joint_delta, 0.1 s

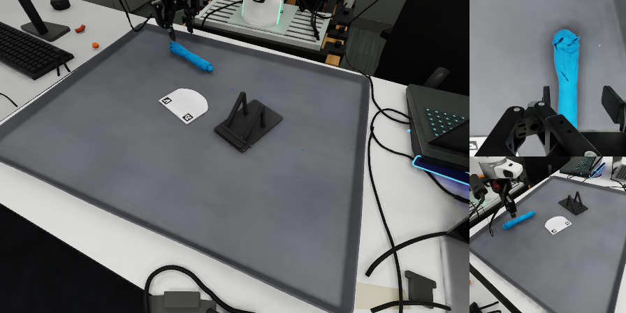R joints -3 -8 -15 -159 -4 151 -84, 367 -114 74, 0 -1 -100, -93 36 0, 60. Camera 903 304 414, -52 -23 -83, -43 90 2

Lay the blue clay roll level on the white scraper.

R526530505499516530482499
